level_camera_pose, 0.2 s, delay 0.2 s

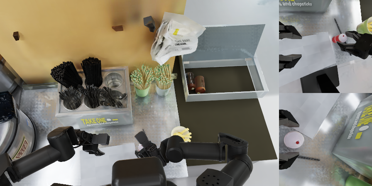R -3 1312 331, -35 85 40, 76 0 65, 63. L -206 1230 309, 41 91 -4, -9 0 -100, 41. Camera 1388, -1 89 45, 100 1 0
R499828333465585540576500565063 L448808327541591496491500400041

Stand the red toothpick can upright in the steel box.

R499829333466585541577500564000 L448808327541591496491500400040
